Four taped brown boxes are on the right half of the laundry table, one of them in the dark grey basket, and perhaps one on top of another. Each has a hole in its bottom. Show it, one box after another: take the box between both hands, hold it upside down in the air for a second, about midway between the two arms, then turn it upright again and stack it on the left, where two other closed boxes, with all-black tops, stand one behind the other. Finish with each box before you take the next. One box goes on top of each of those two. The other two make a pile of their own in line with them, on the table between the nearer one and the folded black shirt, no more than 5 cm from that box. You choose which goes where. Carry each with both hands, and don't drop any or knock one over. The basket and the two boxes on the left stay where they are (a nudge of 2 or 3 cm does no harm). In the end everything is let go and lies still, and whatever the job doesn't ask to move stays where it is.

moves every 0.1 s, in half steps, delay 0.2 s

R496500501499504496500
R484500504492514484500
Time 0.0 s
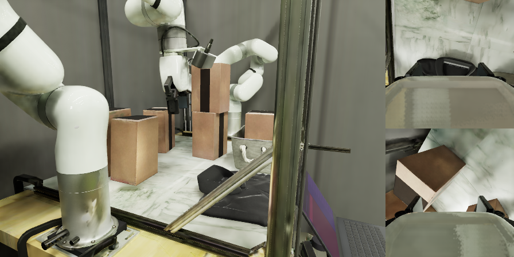C511 R486527562465587466585545527089 L491525424507600505524493597089

R467500508485526472500
R450498510480534465500
R438498511474538461500
R427498511470538462500
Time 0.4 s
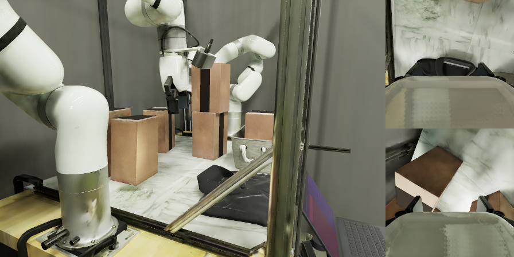C511 R482528563473589462594533511089 L491525424507600505524493597089

R426500513473536468500
R435502514477528474500
R457500510485516484500
R481498505494508496500
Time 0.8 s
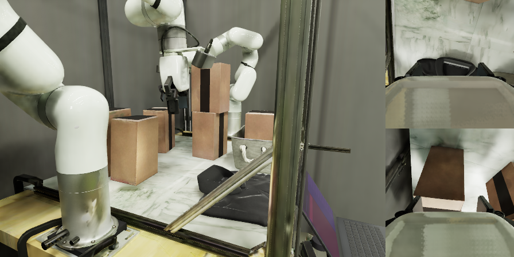C511 R469528565485585449598506481089 L491525424507600505524493597089

R494498500
hold
hold
hold
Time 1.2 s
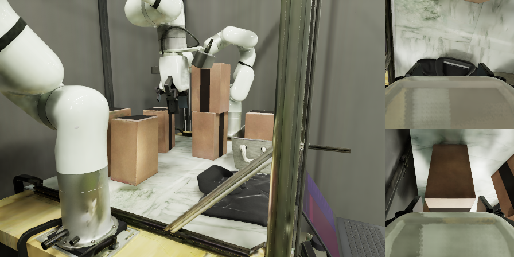C511 R465528566486583446597501475089 L491525424507600505524493597089

L501498508500496500500
L505492535501482497500
L507484570502466493500
L507480602503454490500
L499478631505442490500
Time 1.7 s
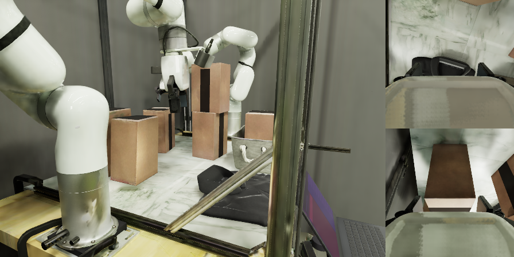C511 R465528566486583446597501475089 L492524429509599506514493599089

L485482658506432487500
L467490677505426485500
L445500686504422483500
L427508689506422483500
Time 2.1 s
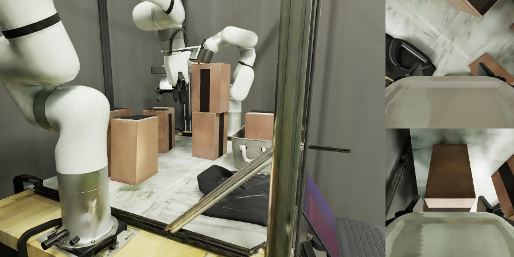C511 R465528566486583446597501475089 L490519459513598516466490593089

L407518681507424485500
L393526663505430485500
L391530640505438485500
L400528613506448487500
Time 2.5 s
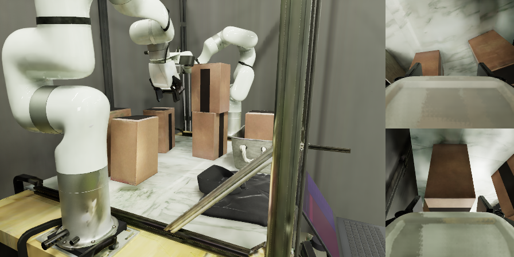C511 R465528566486583446597501475089 L473521497513595528419494558089

L421526579505462492500
L451516545502478495500
L482506515499494498500
L497500503
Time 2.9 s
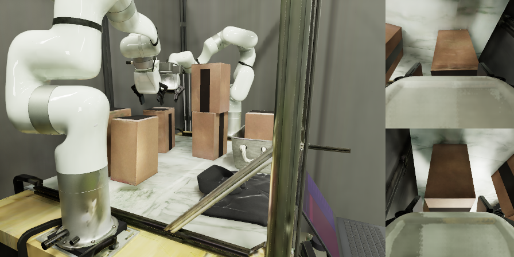C511 R465528566486583446597501475089 L454527518510593536403500526089

hold
hold
hold
R500506500500498500461 L501506502500500500462
R501512497500498500461 L501512502500500500462
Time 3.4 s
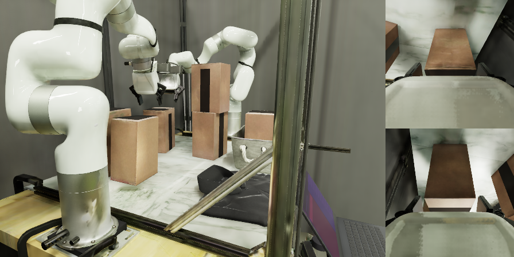C511 R465528566486583446597501475089 L453527519510593536403500525089

R501520497500500500471 L501522502500500500472
R501526497500500500489 L501528502500500500490
R501530497 L501532502
R501528497 L501530502
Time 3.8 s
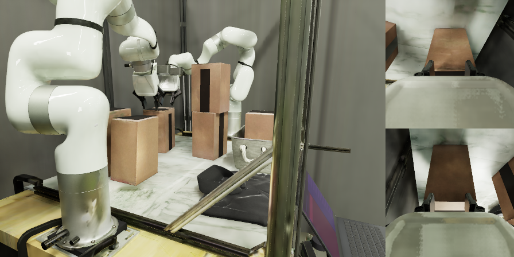C511 R465531566485583446597501476051 L453530520509593537403500525052

R501528497 L502530499
R501528497 L502530499
R501528497 L500528500
R501526497 L500526500
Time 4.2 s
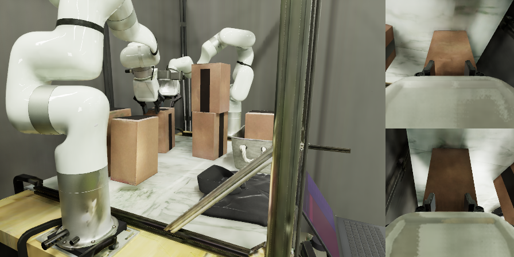C511 R464537565485583446597501476050 L453536520510593537403500525051

R502524499 L501524502
R502520499 L503524501
R502518499 L502520499
R499518498 L500518500
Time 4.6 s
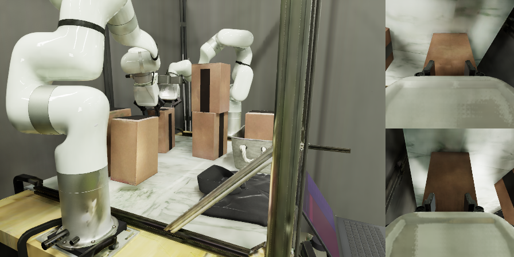C511 R464542565486583446597501476050 L453541521509593536403500525051

R499516498 L500516500
R502514499 L500516500
R502512499 L502514499
R500512500 L502512499
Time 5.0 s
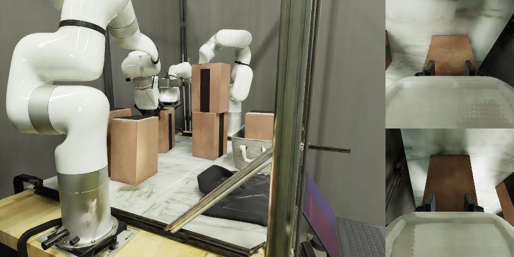C511 R464545565486583446597501476050 L453544521510593536403500525051

R500510500 L500512500
R499510498 L500510500
R499508498 L501510502
R501508497 L501508502
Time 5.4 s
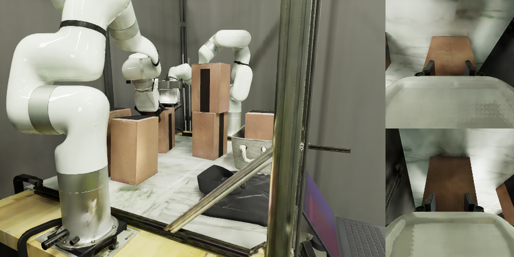C511 R464547565486583446597501476050 L453546521510593536403500525051

R502504499 L501506502
R502504499 L501504502
R499504498 L501506502
R499506496 L501504504
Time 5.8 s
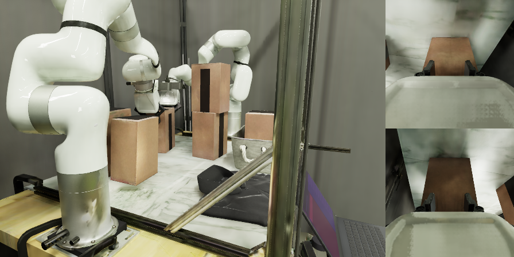C511 R464549564486583446597501476050 L453548521510593536403500525051

R499502496 L501502504
R499500496 L502500506
R498498494 L502500506
R497496493 L502498506
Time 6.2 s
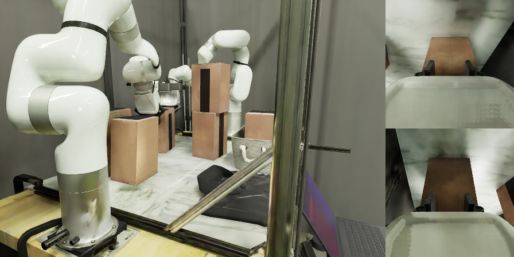C511 R464550564486583446597501476050 L453548522510593536403500525051

R497496493 L503496507
R496494495 L503494507
R498494494 L503494507
R498496494 L502496506
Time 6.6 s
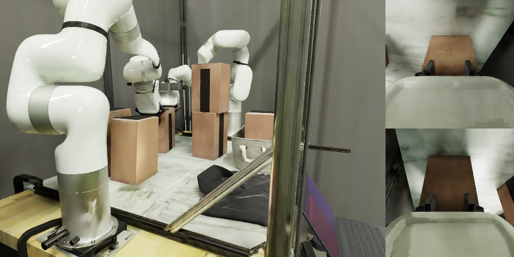C511 R464549562486583446597501476050 L453548523510593536403500525051

R497498497 L501498504
R497496499
hold
hold
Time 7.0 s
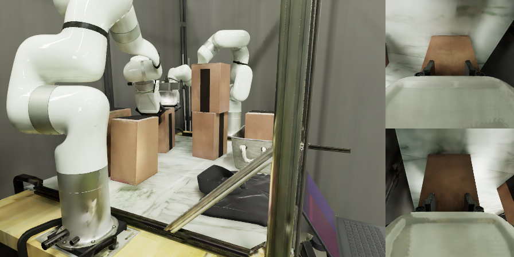C511 R464549562486583446597500476050 L454548523510593536403500525051

R499498498 L501498502
R499498496 L500498504
R499494496 L501494502
R499488498 L501488502
R497478499498498501500 L503478501502498499500
R496470500498496501500 L503468501504496500500
R492464497496492501500 L506462498506492500500
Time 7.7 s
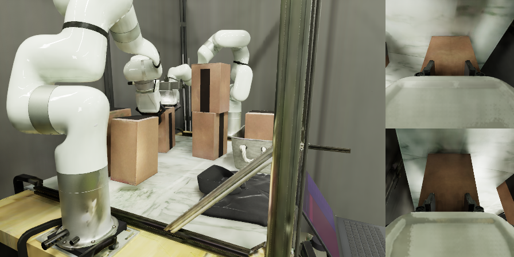C511 R464547562486583446597500476050 L454547524509593536403501524051

R492460495494490502500 L509460495507490497500
R490460495494488502500 L510460494508488499500
R487462494494484502500 L512460493508484499500
R488460492494484500500 L515458490508484499500
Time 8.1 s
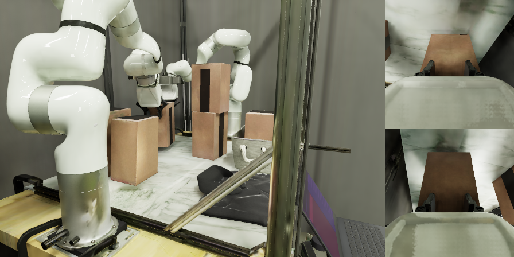C511 R463540561490581443598500482050 L455540523508591540402500518051

R490456491492486501500 L515454488511486500500
R492442484488484502500 L517442483515486501500
R493432477485484501500 L519434476519484499500
R493430471484486502500 L519430471521486498500
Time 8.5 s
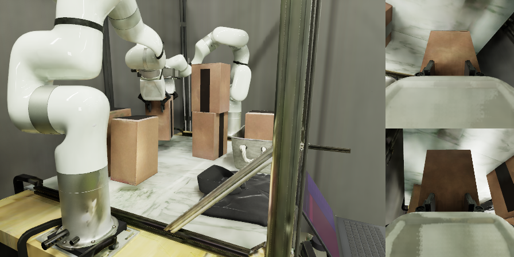C511 R462532559497578437600500495050 L459531520502588547400500505051

R496432467481486501500 L520432469522488500500
R500434466483488500500 L520436469522490500500
R502438465483490500500 L518438468522490500500
R505442464483492500500 L518444468520492503500
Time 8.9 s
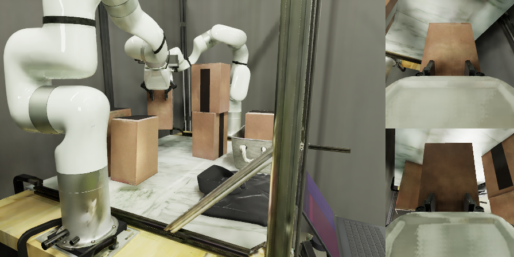C511 R461517553504569428600500506050 L463517515497580560400500494051

R505446464482494498500 L516446468520494503500
R507448463482494498500 L516448468522496502500
R510450464482494498500 L516448468522498502500
R512452463482496498500 L514450469520498503500
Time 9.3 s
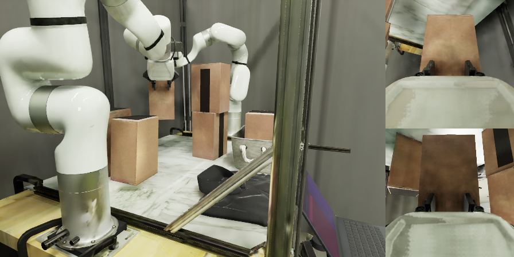C511 R463505545509558419599500511050 L466505508491569572401500488051

R512454465484498498500 L512454470520498503500
R514456465482498498500 L512456470522500502500
R514458465482500498500 L512458470522500502500
R515462466484500498500 L512458470520502503500
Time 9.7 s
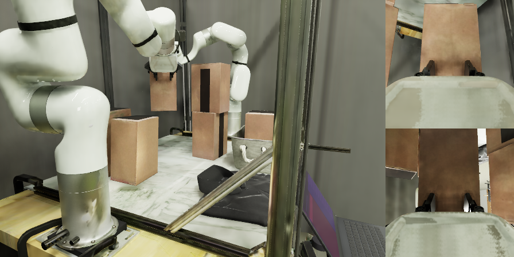C511 R465495537512547412599500513050 L470494502489556582401500486051

R517462466482500498500 L512460470521502505500
R518464468482502498500 L510462470522502502500
R520466469484502498500 L508466471520504503500
R520468469484504498500 L506466472520504503500
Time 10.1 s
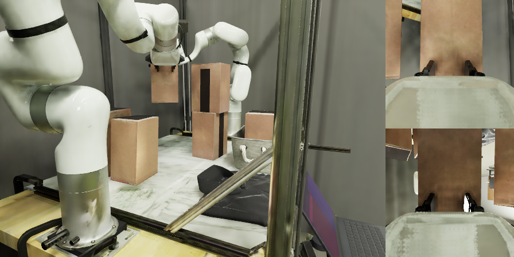C511 R467486530511534407599501512050 L472485496488541591401500487051

R518470469482506498500 L507468474520506503500
R521472471482504498500 L507470474520506503500
R521474471484504498500 L508472476522506500500
R520476473484506498500 L506474476520508503500
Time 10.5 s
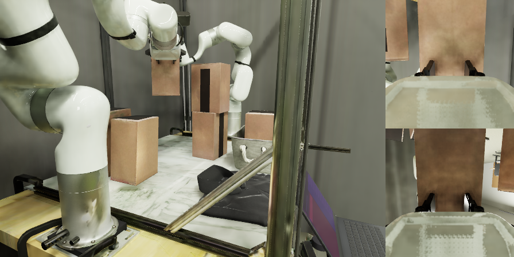C511 R471478524508521403600501508050 L474478490492525596400500491051

R520476475482508498500 L504476477520508503500
R519482478485506499500 L504480481517506500500
R518486480489506498500 L503484486513506501500
R513488484491506499500 L500486489511504502500
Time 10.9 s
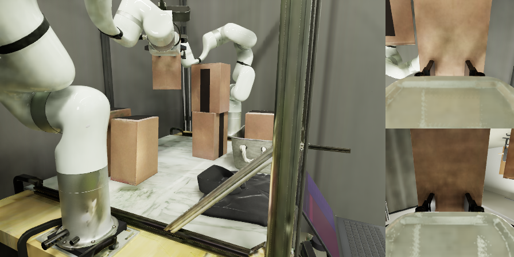C511 R474472518503508400600501503050 L476472485497509600400500497051

R514492486494502500500 L499490492511504500500
R509496490496500500500 L500496494506504500500
R506498493497500499500 L499500496
R505500496
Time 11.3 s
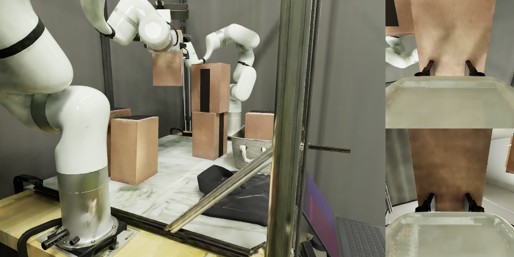C511 R476470515499501400600501499050 L476469483501501600400500501051

R504500499
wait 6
R504502499500500523500 L498502501502500523500
R504502499500500545500 L498502501503500546500
R504502499500500566500 L498502501500498566500
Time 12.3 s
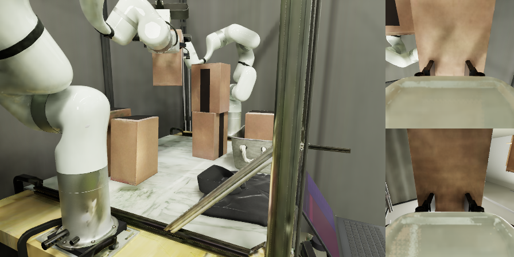C511 R476469515498501400600505498050 L477469482502500600400496502051

R501502497500500584500 L496500501500498584500
R501502497501498592500 L499500503502500594500
R502500499502498600500 L499500503502500600500
R502500499502500600500 L498500501502500600500
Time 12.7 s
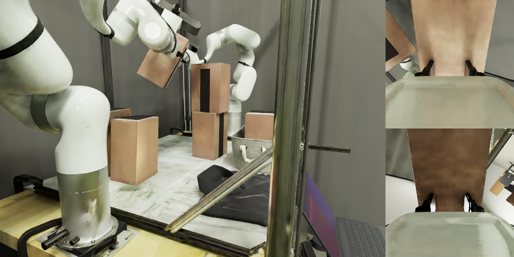C511 R477469515498500400581559498050 L477469482502500600419442502051

R501500497502500600500 L498500501503498602500
R501502497502500600500 L496500501503498602500
R502502499502500600500 L498502501500500601500
R504502499502498600500 L496500501500500601500
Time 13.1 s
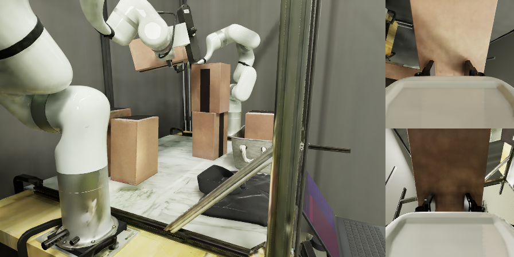C511 R476469515498500400513599500050 L477469482501500600487401500051

R503502497501498603500 L496498501502498600500
R501502497501500603500 L497498503503498602500
R502502499502500600500 L501500502503500602500
R502502499502500594500 L501498502502500595500
